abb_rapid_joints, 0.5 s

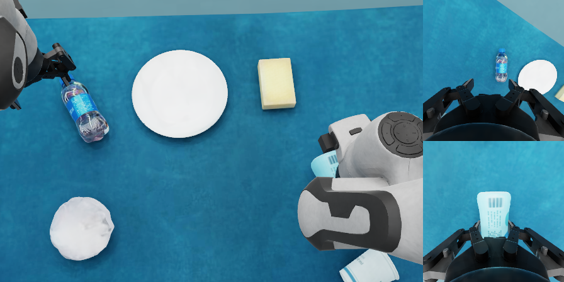R joints -14 -3 13 -170 5 167 -63, 321 -260 55, 0 1 -100, 22 -97 -1, 60. L joints 27 4 -25 -131 3 136 -69, 524 267 186, 1 1 -100, 40 -92 0, 85. Camera 130 8 995, 32 -3 -95, -10 -99 0
T_ROB_R: MoveAbsJ [-13.9,-3.3,13.4,-170.0,4.9,166.7,-63.2], vmax, fine, tool0;
T_ROB_R: g_MoveTo 59.9;
T_ROB_L: MoveAbsJ [26.9,4.4,-25.2,-131.2,3.2,135.5,-69.2], vmax, fine, tool0;
T_ROB_L: g_MoveTo 84.6;

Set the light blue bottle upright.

T_ROB_R: MoveAbsJ [-15.9,-2.8,14.7,-169.5,4.6,166.9,-41.6], vmax, fine, tool0;
T_ROB_R: g_MoveTo 20.2;
